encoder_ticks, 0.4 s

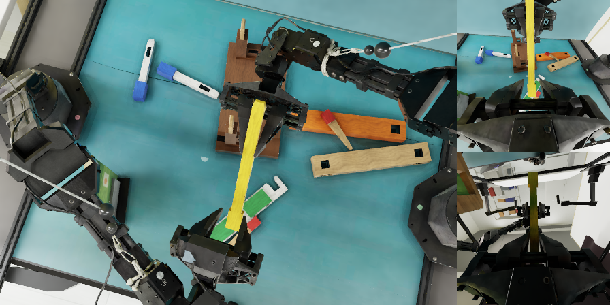R joints -23 33 -6 79 107 66, -19 -7 237, -100 6 -4, -6 -100 8, 19. L joints -35 44 -35 57 110 -118, -134 -5 189, 88 -11 -45, -8 -99 10, 37. Camera -206 -21 979, 23 6 -97, 26 -97 0
1790,2424,1978,2952,3267,2794,19,1649,2549,1646,2698,3296,710,37

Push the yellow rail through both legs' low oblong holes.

1790,2424,1978,2952,3268,2794,0,1682,2521,1724,2692,3250,681,38
